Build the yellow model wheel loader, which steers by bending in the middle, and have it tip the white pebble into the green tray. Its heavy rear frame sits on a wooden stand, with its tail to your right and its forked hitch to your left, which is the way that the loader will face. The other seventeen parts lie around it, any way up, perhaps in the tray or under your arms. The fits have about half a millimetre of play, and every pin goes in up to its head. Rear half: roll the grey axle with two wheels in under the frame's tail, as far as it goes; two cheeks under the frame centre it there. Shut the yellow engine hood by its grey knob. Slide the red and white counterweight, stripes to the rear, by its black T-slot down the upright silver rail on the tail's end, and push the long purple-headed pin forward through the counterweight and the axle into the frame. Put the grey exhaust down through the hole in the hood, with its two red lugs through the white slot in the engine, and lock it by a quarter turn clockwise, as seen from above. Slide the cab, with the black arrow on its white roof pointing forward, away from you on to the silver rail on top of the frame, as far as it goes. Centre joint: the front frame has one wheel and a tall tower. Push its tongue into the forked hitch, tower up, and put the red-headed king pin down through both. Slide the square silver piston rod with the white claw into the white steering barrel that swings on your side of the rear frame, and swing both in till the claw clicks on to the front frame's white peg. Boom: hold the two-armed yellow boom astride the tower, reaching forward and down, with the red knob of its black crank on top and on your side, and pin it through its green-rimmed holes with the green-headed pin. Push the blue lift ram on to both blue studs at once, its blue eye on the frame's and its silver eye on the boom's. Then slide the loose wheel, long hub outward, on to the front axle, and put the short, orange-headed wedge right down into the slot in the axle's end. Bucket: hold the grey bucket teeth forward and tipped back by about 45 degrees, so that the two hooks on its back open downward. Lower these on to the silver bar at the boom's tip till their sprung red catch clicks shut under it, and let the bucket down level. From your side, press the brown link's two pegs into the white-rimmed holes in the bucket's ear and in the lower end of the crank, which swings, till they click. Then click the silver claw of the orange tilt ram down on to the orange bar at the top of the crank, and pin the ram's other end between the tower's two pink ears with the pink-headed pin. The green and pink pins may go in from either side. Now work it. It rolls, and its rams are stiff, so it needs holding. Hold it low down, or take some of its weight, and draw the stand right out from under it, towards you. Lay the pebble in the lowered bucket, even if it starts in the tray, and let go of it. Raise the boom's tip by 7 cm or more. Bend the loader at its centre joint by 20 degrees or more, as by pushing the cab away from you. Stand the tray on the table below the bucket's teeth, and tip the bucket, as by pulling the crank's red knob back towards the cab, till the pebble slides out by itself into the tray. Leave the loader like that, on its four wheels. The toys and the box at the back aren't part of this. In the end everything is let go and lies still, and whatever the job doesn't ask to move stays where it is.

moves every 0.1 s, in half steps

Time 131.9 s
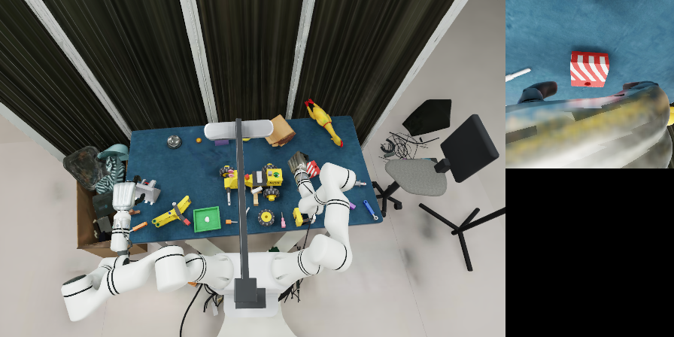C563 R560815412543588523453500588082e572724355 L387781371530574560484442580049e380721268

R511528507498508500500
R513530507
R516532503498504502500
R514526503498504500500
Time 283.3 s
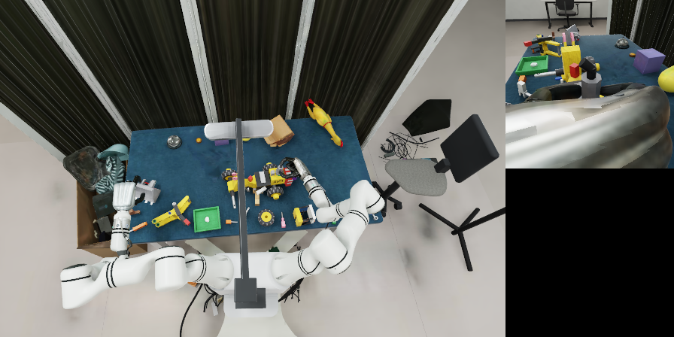C563 R530801402403521509509498600021e597735340 L387781371530574560485442580044e379717275

R498508498500490498490
R498508498500490498490
R498506498500490498490
R498506496500488498490
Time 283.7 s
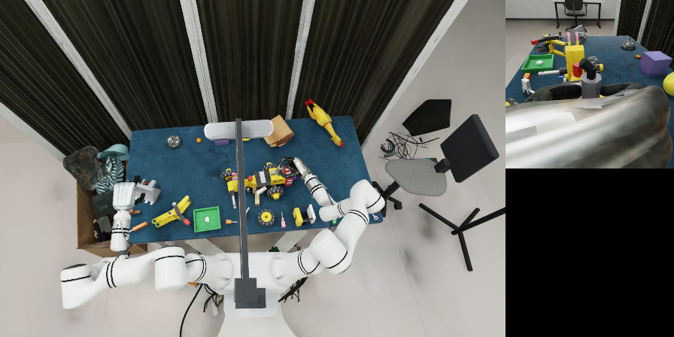C563 R530802402402521503502496600021e597735340 L387781371530574560485442580044e379717275

R498504496498488498490
R498504496498488498490
R498506498500490498490
R496508498500490498490
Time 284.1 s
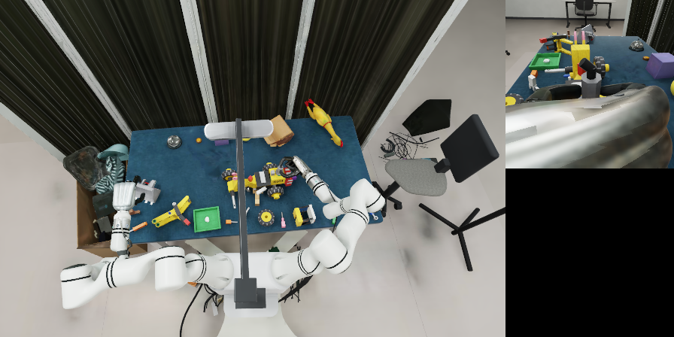C563 R530802402402521496495497600021e597734341 L387781371530574560485442580044e379717275

R496508496500490498490
R496506496500492498490
R498506496
R498506498
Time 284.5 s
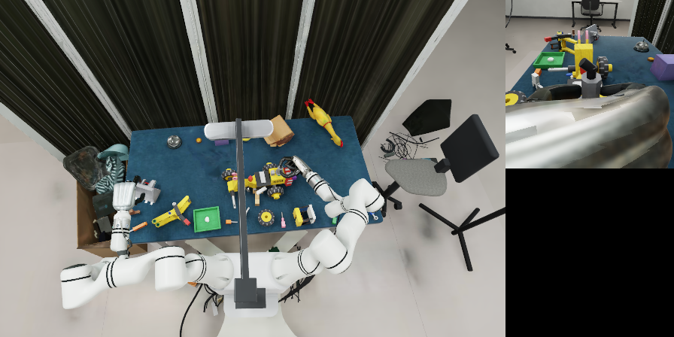C563 R530802402403521492491496600021e597735341 L387781371530574560485442580044e379717275

R498506498
R498508498
R498510498
R500500500
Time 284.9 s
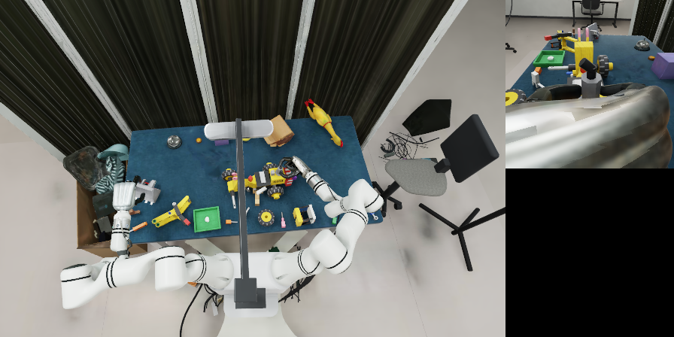C563 R530804402403522492491496600021e596735341 L387781371530574560485442580044e379717275

R500500500
hold
hold
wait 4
R500502500
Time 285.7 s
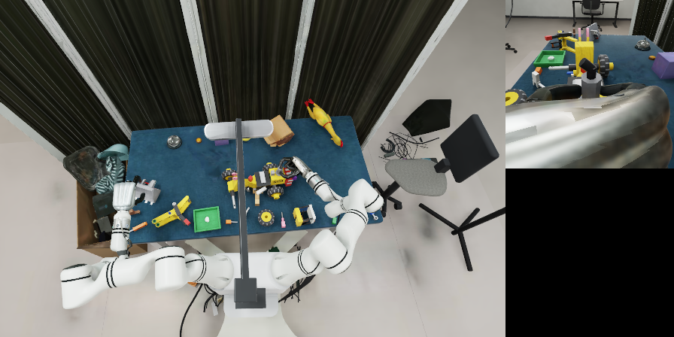C563 R530804402403522492491497600021e596735341 L387781371530574560485442580044e379717275

R500506500
R498506500
R498506498
R500508498
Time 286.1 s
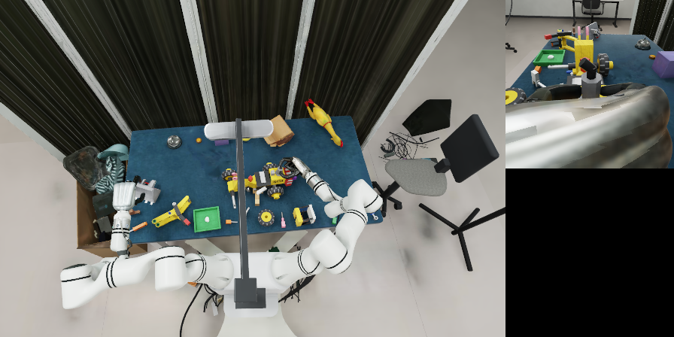C563 R530805402403522492491497600021e596736341 L387781371530574560485442580044e379717275

R500508498
R498508498
R498508498
R500500500
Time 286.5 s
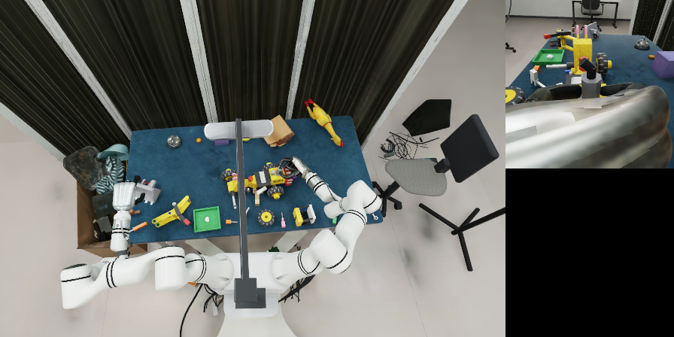C563 R530805402403521492491496600021e596737341 L387781371530574560485442580044e379717275

hold
hold
hold
hold
R500502500500516500490
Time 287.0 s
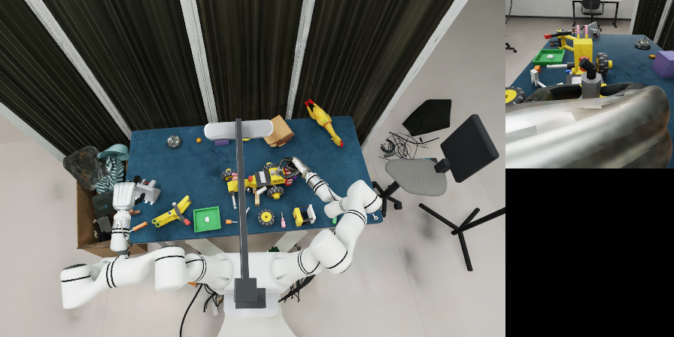C563 R530805402403522494493496600021e596738341 L387781371530574560485442580044e379717275

R500502502500532500490
R502502502496540504490
R502502502496540504490
R502502502498540504490
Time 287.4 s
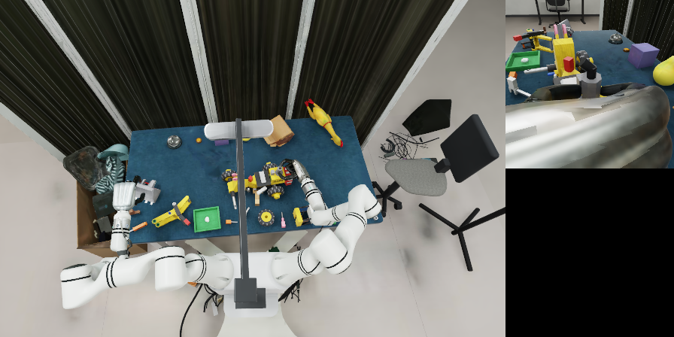C563 R530805402405523519519496598021e596743338 L387781371530574560485442580044e379717275

R502502502498540504490
R502502502496540504490
R502502500496540504490
R502502500498540504490
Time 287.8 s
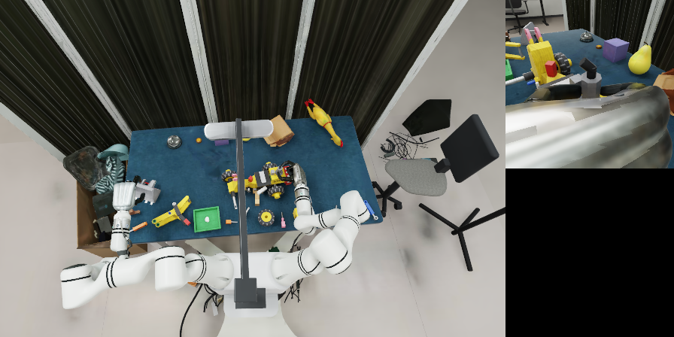C563 R530805403413522545545497589021e589754337 L387781371530574560485442580044e379717275

R502502500498540502490
R502502502498540502490
R502502502498540502490
R502502500498522500490
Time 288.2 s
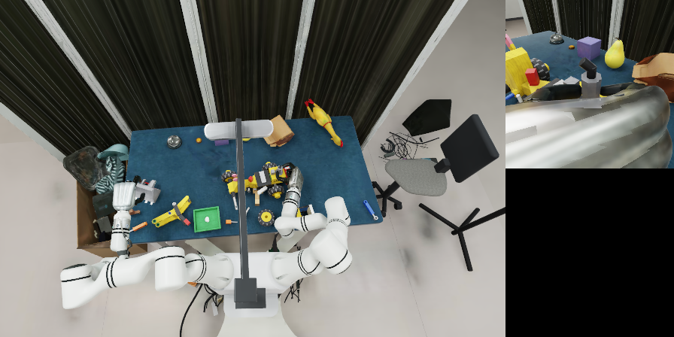C563 R529805403428522565567498574021e578764335 L387781371530574560485442580044e379717275

R502500498500506500490
hold
hold
R502502498500502500514
R502502498500502500514
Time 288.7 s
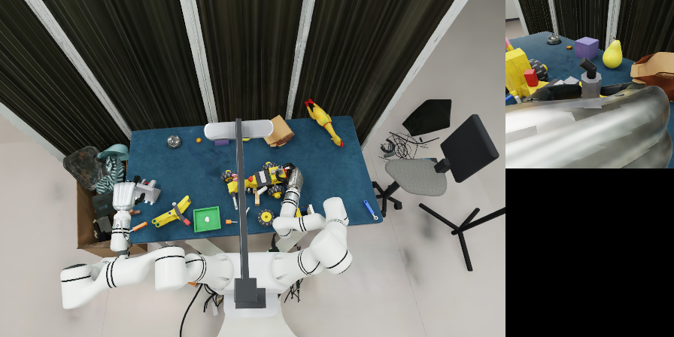C563 R529805403429522566568498573022e576764335 L387781371530574560485442580044e379717275

R502502500500500500510
hold
hold
hold
R502500500500486500505
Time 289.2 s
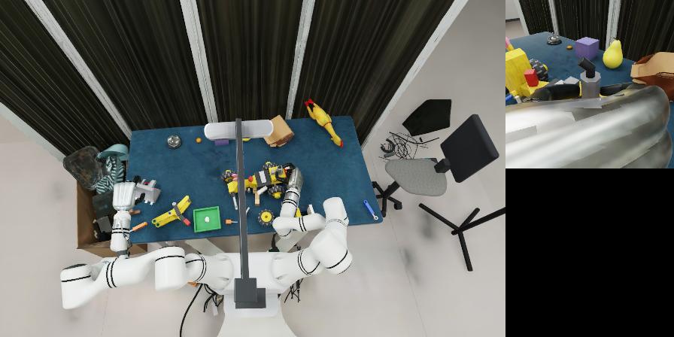C563 R529805403427522565566499575024e578763335 L387781371530574560485442580044e379717275

R502500500500472500505
R502502500500466498500
R502502500500464498500
R502502498502464498500
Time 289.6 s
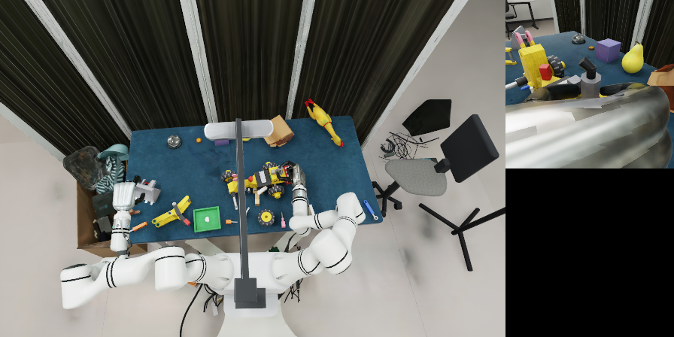C563 R530805403413521546546498589025e589754336 L387781371530574560485442580044e379717275

R502502498502464498500
R500502498500464498500
R500502500500464496500
R500502500502464496500
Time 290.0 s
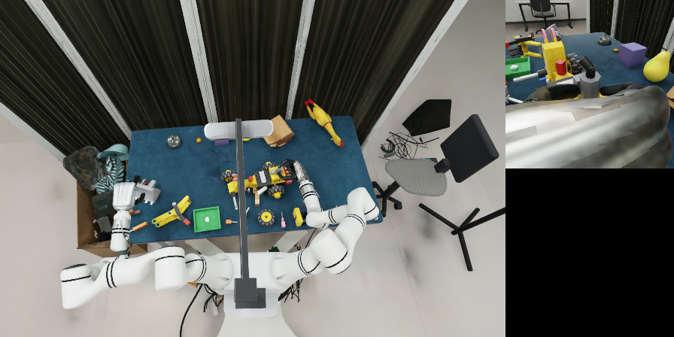C563 R530805403405520522522498597025e596744337 L387781371530574560485442580044e379717275

R500502500502462498500
R500502498502462496500
R500502498502464494500
R496502498502478496471
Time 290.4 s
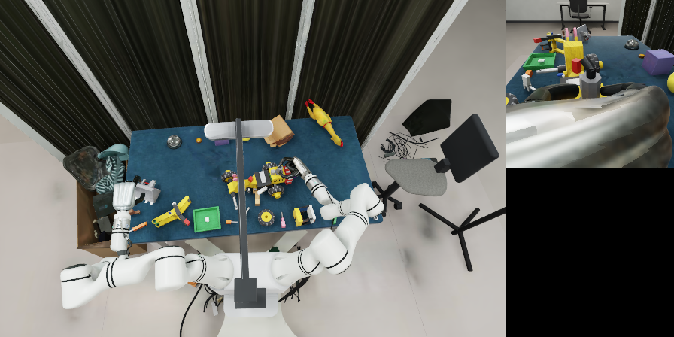C563 R531805403402520499498497600023e598739338 L387781371530574560485442580044e379717275

R498504498502492496471
R496502498500498500484
R496502498500500500484
R496502498500500500484
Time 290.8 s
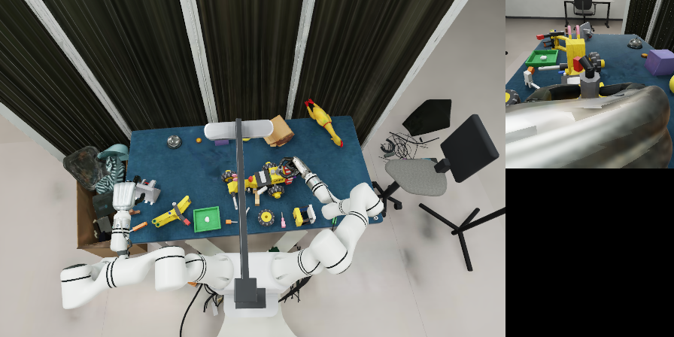C563 R531805403402521498497496600021e598739338 L387781371530574560485442580044e379717275

hold
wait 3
R498500498500510500490
R500498496498522500490
R500498494496532502490
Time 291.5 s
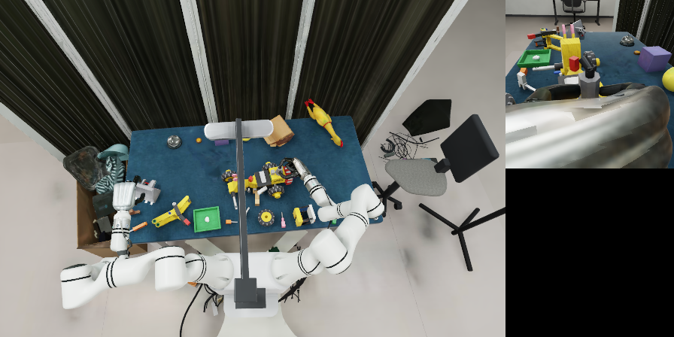C563 R530805403403523508507496600021e598741337 L387781371530574560485442580044e379717275

R500498494498536504490
R500498496498540506490
R500500496498540504490
R500500494498540504490
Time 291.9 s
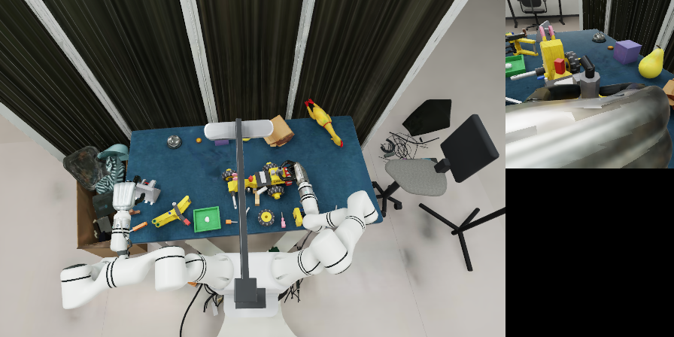C563 R530805402409523534534496594021e595750335 L387781371530574560485442580044e379717275

R500498494498538504490
R499500494498538504490
R499500494498540502490
R499500494498536502490
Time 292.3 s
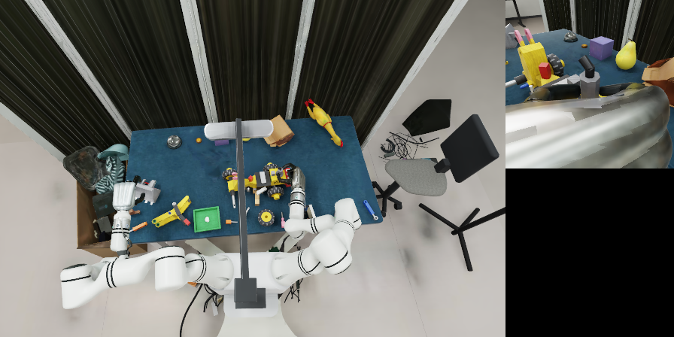C563 R530805401421522558559497581021e585762333 L387781371530574560485442580044e379717275

R500500494500532502490
R500500496500526502490
R500500498498520502490
R500500500500500500490
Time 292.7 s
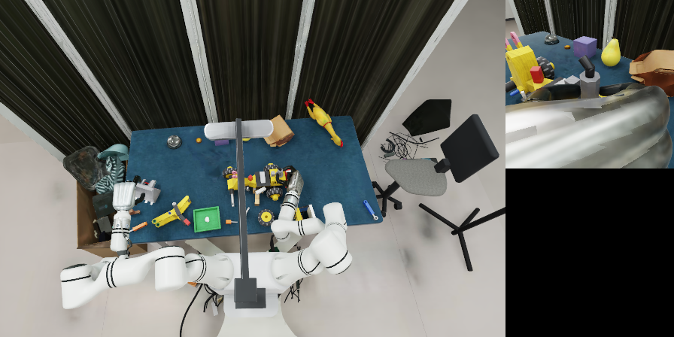C563 R530805400431522569570498571021e576768331 L387781371530574560485442580044e379717275

R500500500500500500490
hold
hold
hold
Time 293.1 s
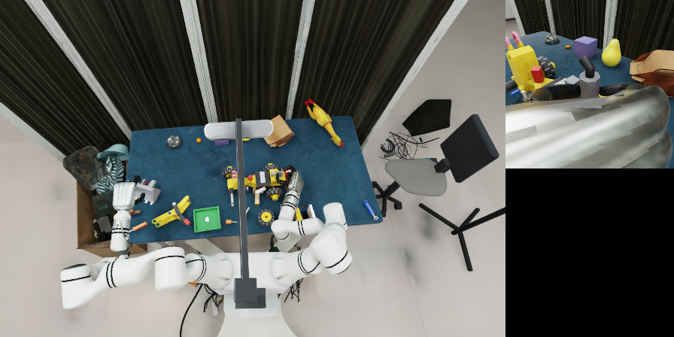C563 R530805400431522569570498571021e576768331 L387781371530574560485442580044e379717275

hold
R502500500500500500517
R502500500500500500517
R500500500500500500511
hold
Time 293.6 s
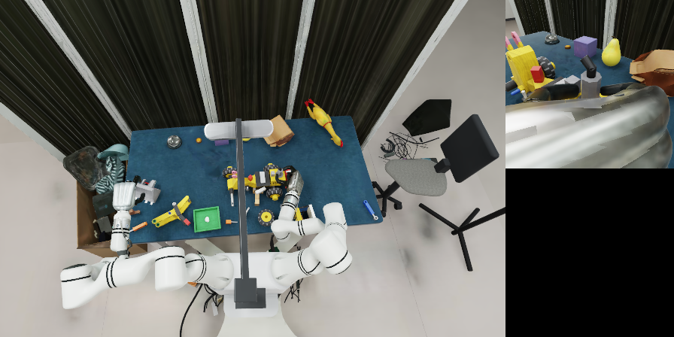C563 R530805400431522569570498571026e576768331 L387781371530574560485442580044e379717275

hold
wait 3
R509486493
R517474483
R526468480
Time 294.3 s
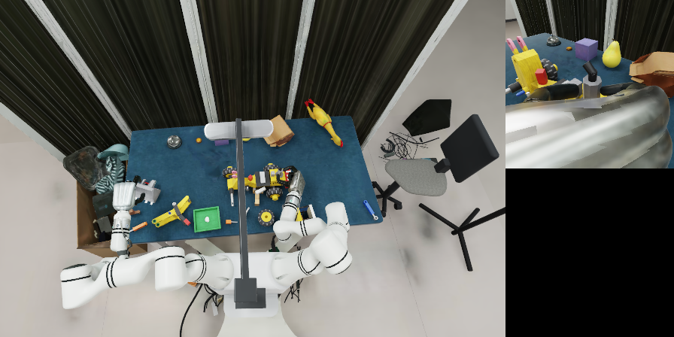C563 R531802398430522568570499571026e578767332 L387781371530574560485442580044e379717275

R526470480
R526468480
R526468480
R517482487e517504483
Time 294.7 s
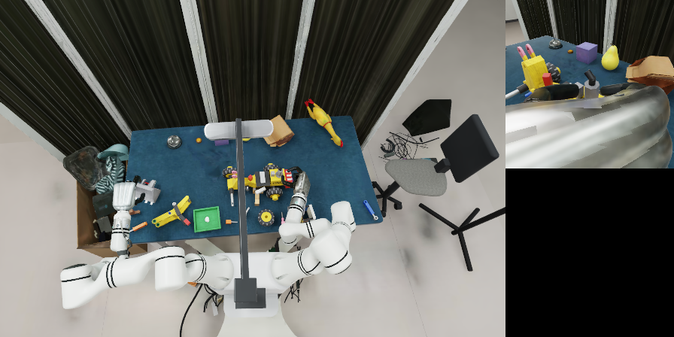C563 R536796394431522569570498571026e583765331 L387781371530574560485442580044e379717275

R508496497e509508485
hold
hold
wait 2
R511500493497490490512
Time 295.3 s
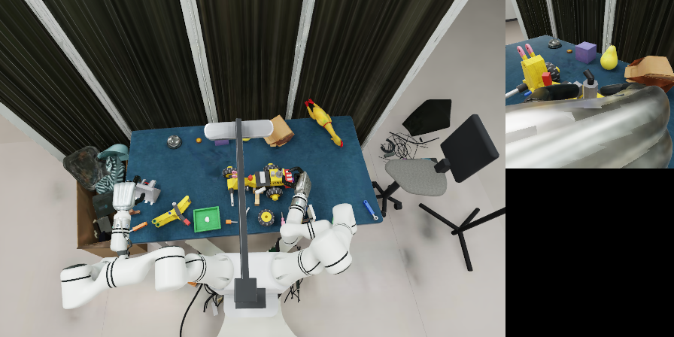C563 R536796393430523567569498572028e585765330 L387781371530574560485442580044e379717275

R519502488494478481512
R527504484494474477516
R524508480492474475513e559454491
R524510478492474475516e557450489
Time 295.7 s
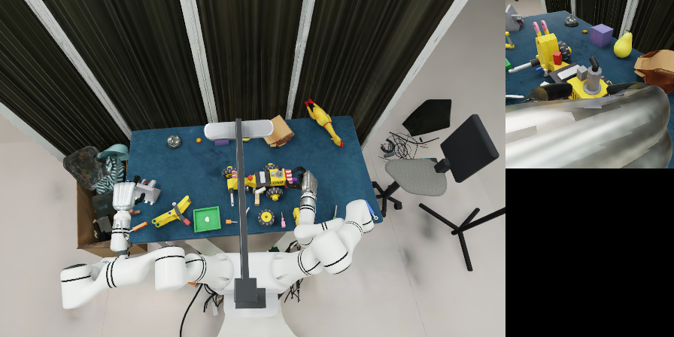C563 R541797390424538553554492584045e596755330 L387781371530574560485442580044e379717275

R526510476494474477513
R530514472494474475517
R531514470492474477513
R533516469492474477516
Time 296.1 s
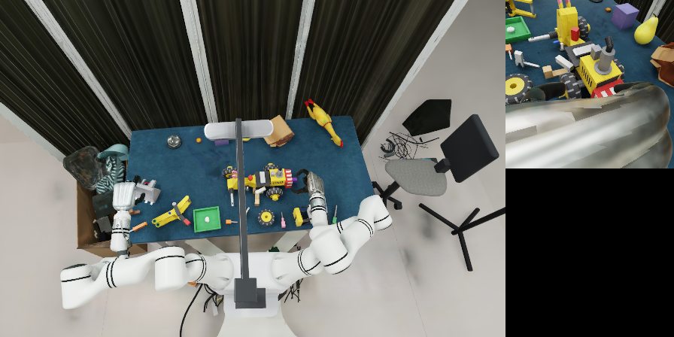C563 R547799384423553536535489593063e606741328 L387781371530574560485442580044e379717275

R535518467492474475513
R537520463492472475515
R539518461492472475511
R546520460492474475511
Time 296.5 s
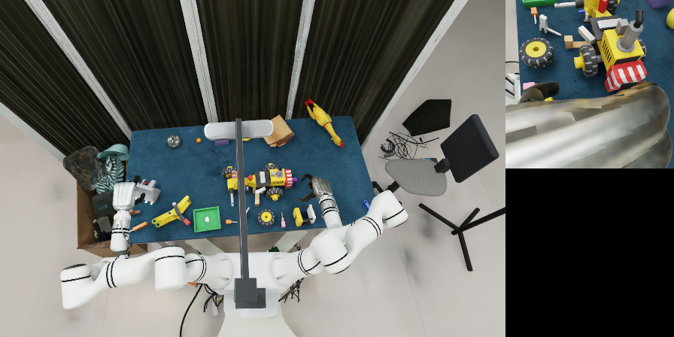C563 R554803377428567518515490598079e611727327 L387781371530574560485442580044e379717275

R548522458494474475509
R552524454494474475506
R552522452492474475500
R550520458492476477500
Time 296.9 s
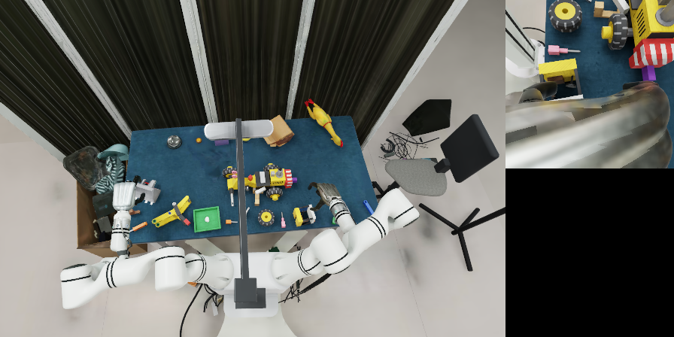C563 R565807367438579502495494600083e613717324 L387781371530574560485442580044e379717275

R543516465494480481500
R537512471495484486500
R524508482499490492500
R511514487499492494500
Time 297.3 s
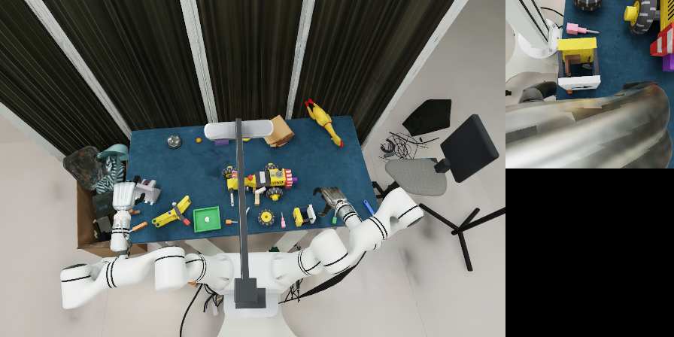C563 R571810363446584494484497599083e613713323 L387781371530574560485442580044e379717275

R505520488499494494500
R503520488499496494500
R503516490498496496500
R503514490
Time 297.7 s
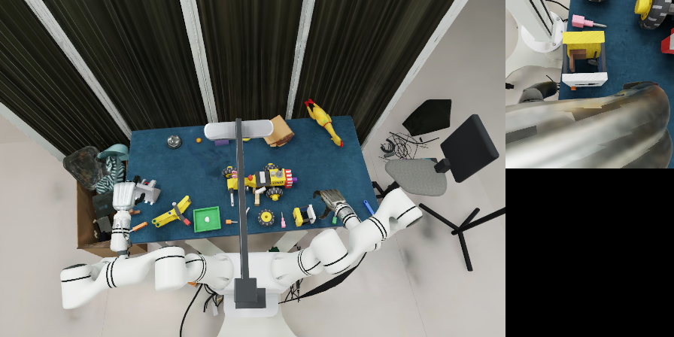C563 R571813361449585492481498598083e613715323 L387781371530574560485442580044e379717275

R503514490498498498500
R503514490498496498500
R503514492
R502510494
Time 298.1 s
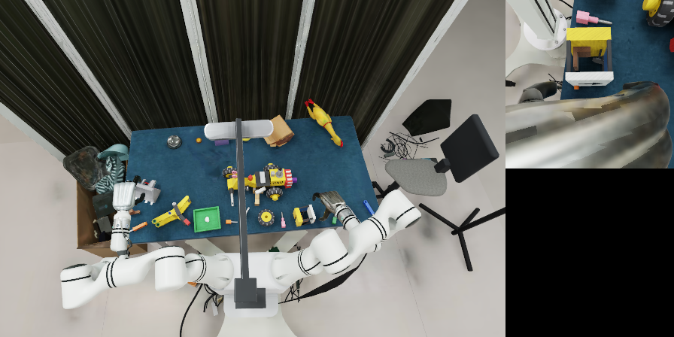C563 R571816359450586490479499598083e613717323 L387781371530574560485442580044e379717275

R502504496
hold
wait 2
R498506498500500498500
R494510498
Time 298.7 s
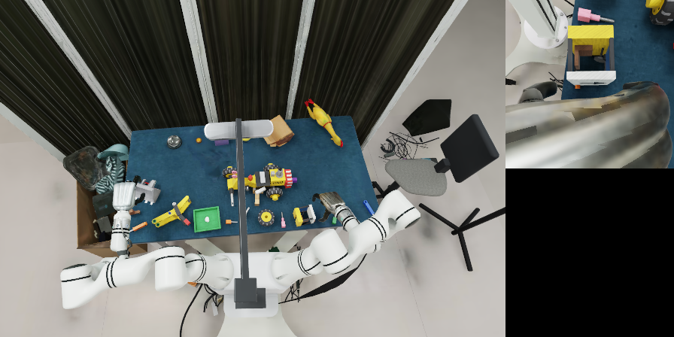C563 R571817359451586490479500598083e613718323 L387781371530574560485442580044e379717275

R494512498
R494510501500500498500
R494510501
R492510501
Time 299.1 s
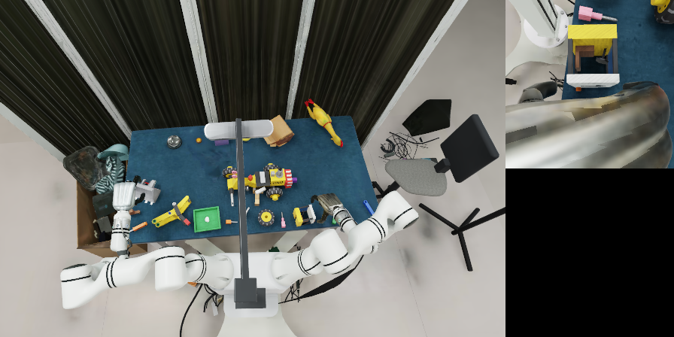C563 R570820358451587489478500598083e613721323 L387781371530574560485442580044e379717275

R492512501
R496512502
R494510500
R496508502
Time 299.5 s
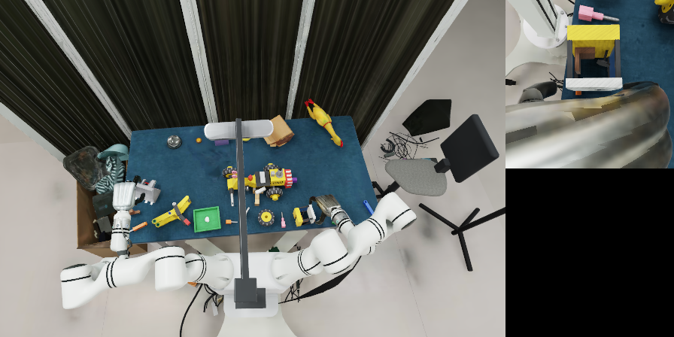C563 R568822358451587489478500598083e613724324 L387781371530574560485442580044e379717275

R496508502
R496510502
R496510502
R498504504
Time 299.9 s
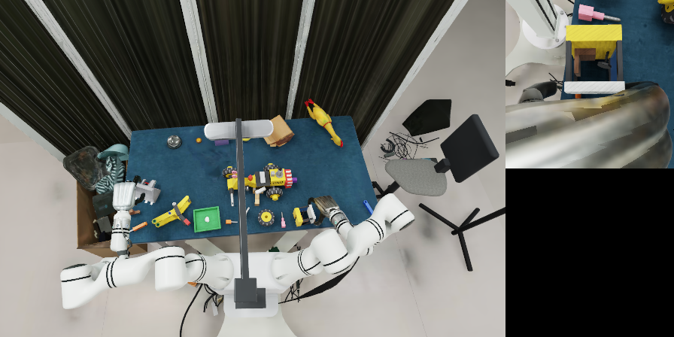C563 R567824357451587489478500598083e613726324 L387781371530574560485442580045e379717275

R500500504
R502498504
hold
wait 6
R500500500500502498460
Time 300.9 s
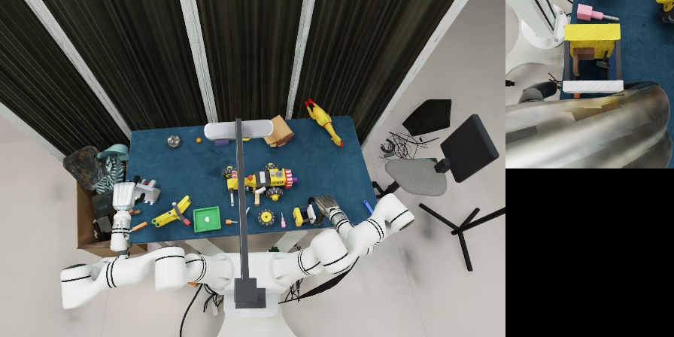C563 R568824358452587490479500598075e613726324 L387781371530574560485442580045e379717275

R500500500500502498460
R498500498498500500460
R498500498500500502460
R498500498500500502460
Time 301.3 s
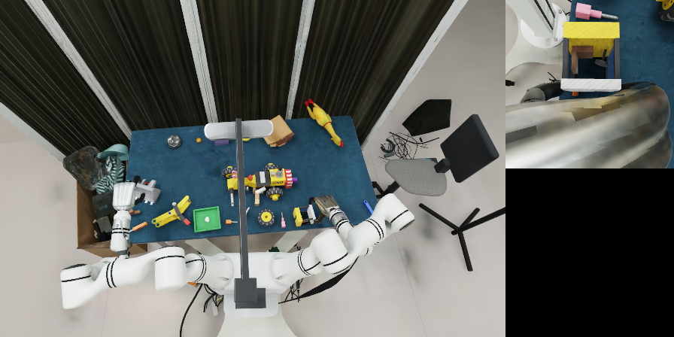C563 R568824358452587490480500598067e613726324 L387781371530574560485442580045e379717275

R498500498500498500460
hold
hold
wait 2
R493466507506494495490
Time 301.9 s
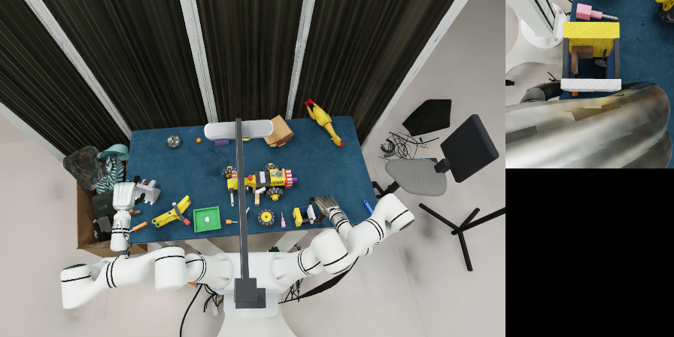C563 R567823358453588490478500598067e613725324 L387781371530574560485442580045e379717275

R487432517513490491490
R479428530521484488490
R477442532525480484490
R484468519515490491490
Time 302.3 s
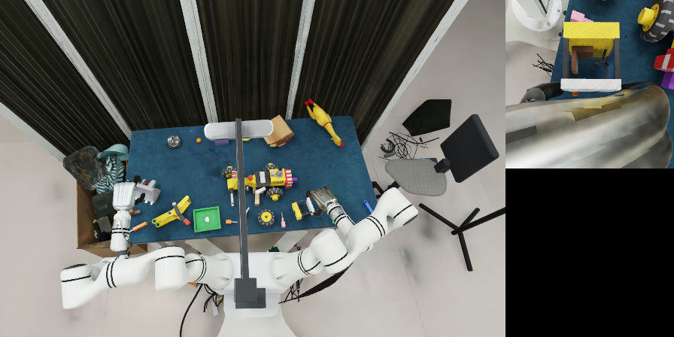C563 R564811363463593497467489594067e612718325 L387781371530574560485442580045e379717275

R493490507
hold
hold
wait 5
R489482513511490493490
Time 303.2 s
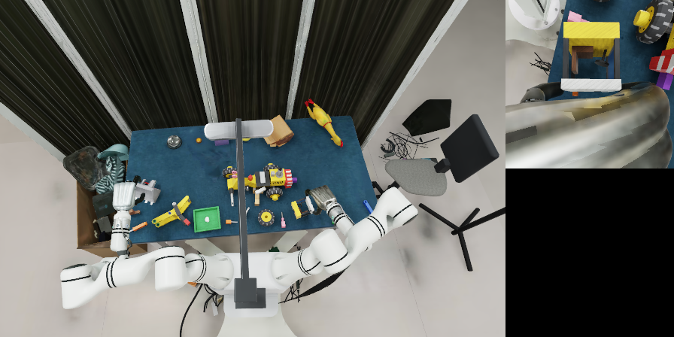C563 R564810364464593499465488593067e612718326 L387781371530574560485442580045e379717275

R478464526521482486490
R467456529525478486490
R470462526525478484490
R468466523526480482490
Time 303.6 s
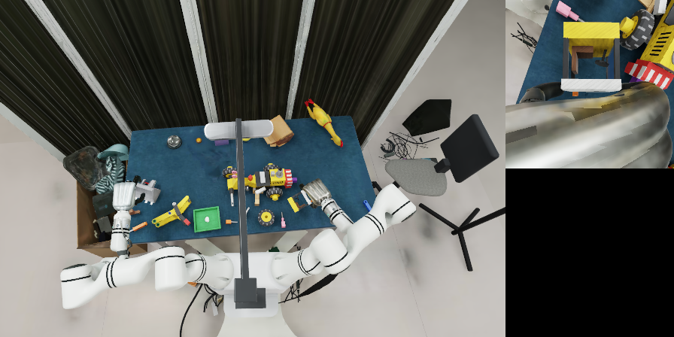C563 R558803369476596512449477583067e610716328 L387781371530574560485442580045e379717275

R464466521525480484490
R460468517525478486490
R462470517525480484490
R463472515526480482490
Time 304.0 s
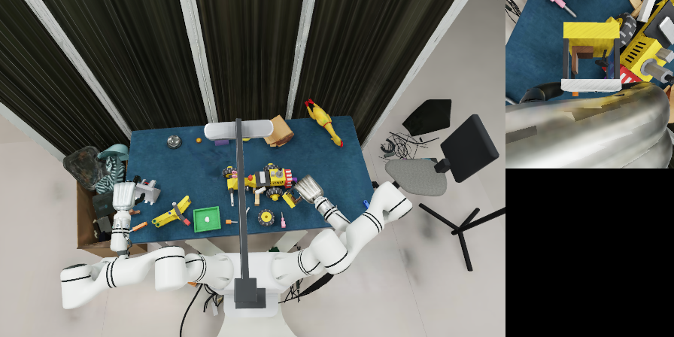C563 R551796374487595528434470569067e608717330 L387781371530574560485442580045e379717275

R459472513525478484490
R457474508523478484490
R459476507526478482490
R458482502525478484490
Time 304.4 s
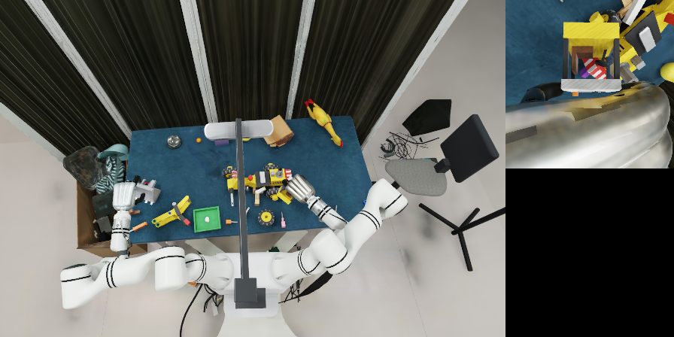C563 R544791376494589544420469552067e606719334 L387781371530574560485442580045e379717275

R456484502523478484490
R456486500524480482490
R456488498526478482490
R454494494524478482490
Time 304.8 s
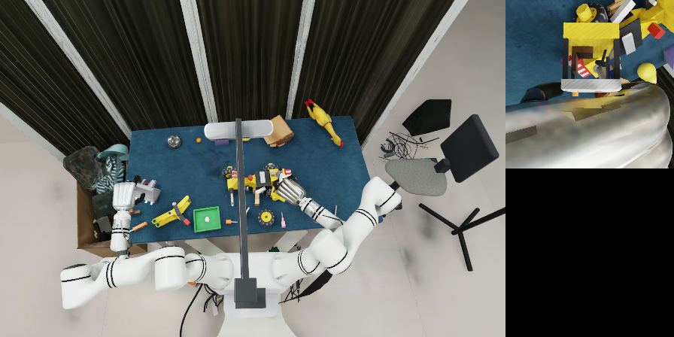C563 R535788377498580560410472533067e603721337 L387781371530574560485442580045e379717275

R456494492524478482490
R457498490523478484490
R457500490526478482490
R457508486524478480490
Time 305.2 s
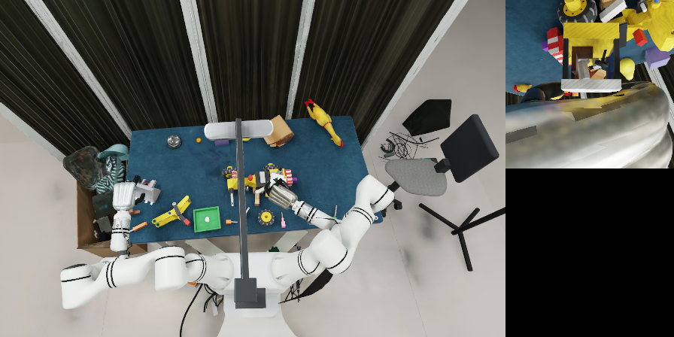C563 R526787375497567574403481514067e600724340 L387781371530574560485442580045e379717275

R457510484524478482490
R459520485524478482490
R463524485521480484490
R477520488513488489490
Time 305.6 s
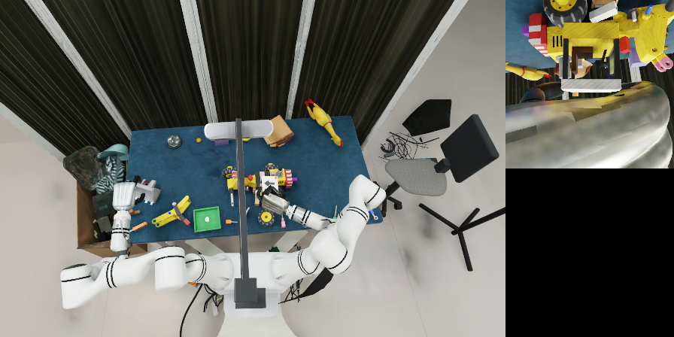C563 R519791373494555583400492498067e596729343 L387781371530574560485442580045e379717275

R486518497507492493490
R490522503504494494490
R490522503504494494490
R492518501504496496490
